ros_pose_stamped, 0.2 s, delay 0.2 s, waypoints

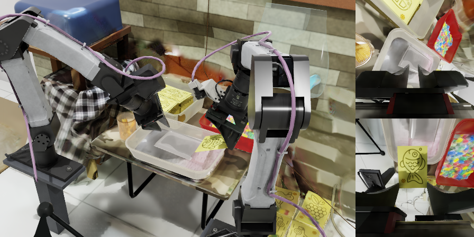R 220 -171 130, -2 30 -96, 100 7 0, 82. L 229 55 84, 72 -10 -68, 40 -75 53, 26. Camera -569 -419 721, 74 39 -55, 48 -88 1
right_pose: {position: {x: 0.2199, y: -0.1706, z: 0.1304}, orientation: {x: -0.675, y: -0.722, z: -0.102, w: 0.110}}
right_gripper: {position: 0.0817}
left_pose: {position: {x: 0.2294, y: 0.0553, z: 0.0845}, orientation: {x: 0.866, y: 0.304, z: 0.353, w: 0.183}}
left_gripper: {position: 0.0258}

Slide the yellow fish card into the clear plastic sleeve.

right_pose: {position: {x: 0.2192, y: -0.1713, z: 0.1297}, orientation: {x: -0.673, y: -0.724, z: -0.100, w: 0.112}}
right_gripper: {position: 0.0405}
left_pose: {position: {x: 0.2313, y: 0.0603, z: 0.0768}, orientation: {x: 0.862, y: 0.310, z: 0.363, w: 0.170}}
left_gripper: {position: 0.0263}
